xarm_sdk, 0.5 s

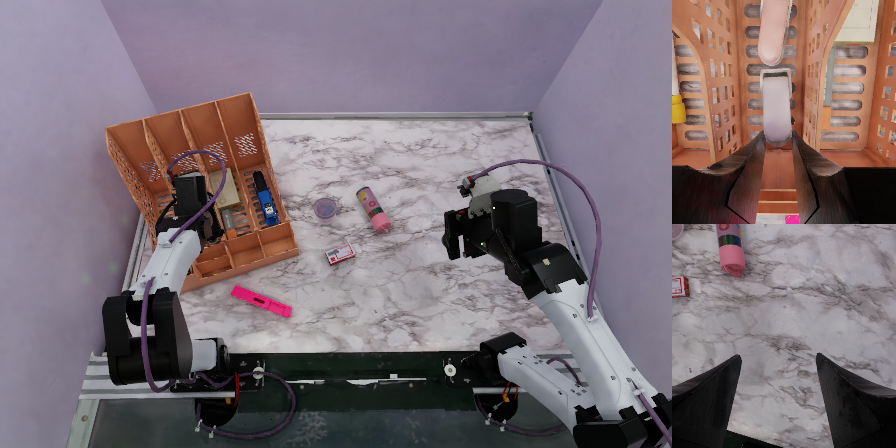R 245 -220 202, 72 24 -65, 32 -95 0, 67. L 322 351 78, 58 22 -79, 34 -94 -1, 22. Camera -146 58 961, 48 -2 -88, -2 -100 2
right.set_servo_cartesian([245.1, -220.0, 201.5, -180.0, -49.4, 18.6])
right.set_gripper_position(665)
left.set_servo_cartesian([322.4, 350.7, 78.3, -179.6, -38.0, 19.8])
left.set_gripper_position(218)

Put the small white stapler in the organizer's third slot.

right.set_servo_cartesian([245.1, -220.0, 201.4, -180.0, -49.4, 18.6])
right.set_gripper_position(664)
left.set_servo_cartesian([320.7, 352.4, 73.1, -179.6, -36.1, 19.5])
left.set_gripper_position(0)
